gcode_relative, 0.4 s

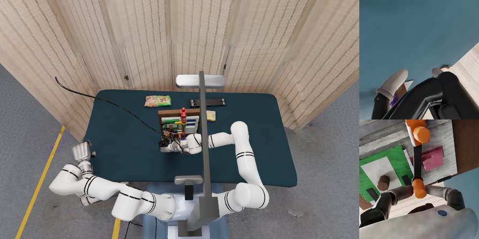R 413 108 179, 96 27 -10, -19 30 -94, 18, tips 14 96 115, 4 117 149, -8 78 94, -25 82 77, -43 76 77. L 325 535 175, 55 -35 -76, 82 41 41, 35, tips 20 93 120, 44 123 143, 34 75 79, 51 74 70, 61 80 51. Camera -129 49 1255, 51 -2 -86, -2 -100 0

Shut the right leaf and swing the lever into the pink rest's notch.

T1 G91 G1 X0.3 Y2.5 Z-9.2 A-7.0 B-0.3 C0.0 S0.0
T2 G91 G1 X0.0 Y0.0 Z0.0 A0.0 B0.0 C0.0 S39.6
